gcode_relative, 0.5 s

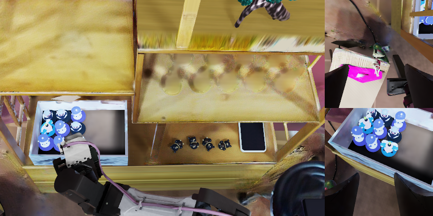R 233 117 133, 82 37 -44, 41 -91 -1, 54. L 280 391 308, 45 -4 -89, -3 -100 3, 87. Camera -110 -6 1166, 43 -10 -90, -3 -100 9

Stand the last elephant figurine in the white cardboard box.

T1 G91 G1 X0.3 Y0.2 Z0.2 A0.0 B-0.1 C-0.2 S54.1
T2 G91 G1 X0.0 Y0.0 Z0.0 A0.0 B0.0 C0.0 S87.0
